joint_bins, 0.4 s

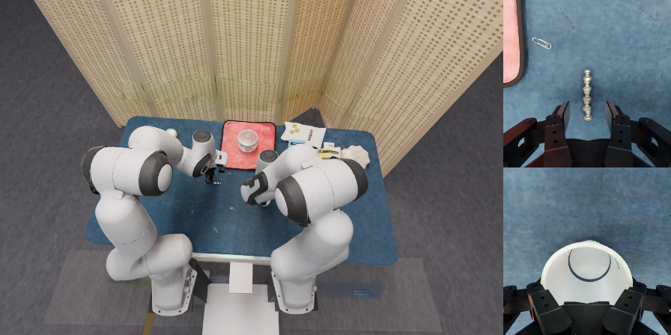R joints 17 1 3 -162 3 161 65, 338 -130 59, -3 1 -100, -100 5 3, 67. L joints 13 12 -28 -146 13 156 22, 432 117 65, -1 0 -100, -100 6 1, 42. Camera -196 -44 1231, 51 -2 -86, -1 -100 2

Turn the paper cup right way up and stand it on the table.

128 130 128 128 124 129 132 201 128 128 128 128 128 128 128 126
